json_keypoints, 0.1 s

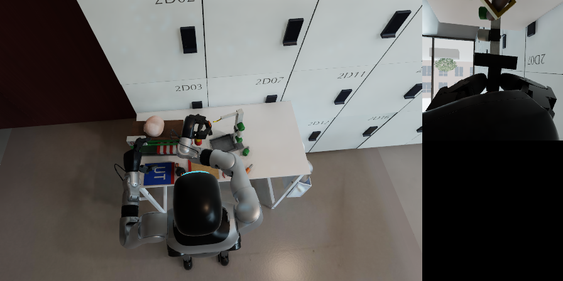R 384 -42 222, 21 -91 -35, 97 23 -3, 15, tips -14 75 125, -14 99 123, -50 44 58. L 318 192 155, 46 -75 -48, 82 15 55, 95, tips 19 29 122, 20 140 131, 46 41 54. Camera -126 -34 1085, 46 -1 -89, -7 -100 -2
{"right": {"points": [359.0, 67.2, 264.4, 366.7, -46.5, 223.0, 400.8, -38.4, 222.0], "thumb": [-14.0, 75.2, 124.5], "index": [-14.5, 98.5, 123.3], "middle": [-50.2, 44.1, 58.4]}, "left": {"points": [263.3, 282.6, 212.3, 365.3, 201.0, 186.8, 271.0, 183.9, 123.3], "thumb": [19.4, 29.4, 122.1], "index": [19.6, 139.9, 130.6], "middle": [46.0, 40.6, 54.3]}}

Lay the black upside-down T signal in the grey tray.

{"right": {"points": [360.4, 68.3, 272.1, 377.0, -43.7, 231.0, 396.4, -39.1, 231.1]}, "left": {"points": [263.3, 282.6, 212.3, 365.3, 201.1, 186.9, 271.0, 184.0, 123.4]}}
